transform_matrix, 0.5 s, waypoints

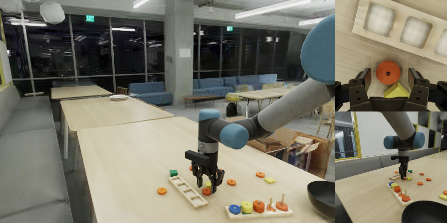R 627 -65 28, 1 0 -100, 100 1 1, 52. Camera 188 569 509, 70 -68 -23, -70 -71 -1
matrix: -0.009 1.000 0.006 0.627 1.000 0.009 0.001 -0.065 0.001 0.006 -1.000 0.028; gripper: 0.052

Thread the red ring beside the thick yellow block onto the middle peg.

matrix: -0.006 1.000 0.000 0.625 1.000 0.006 0.003 -0.067 0.003 0.000 -1.000 0.022
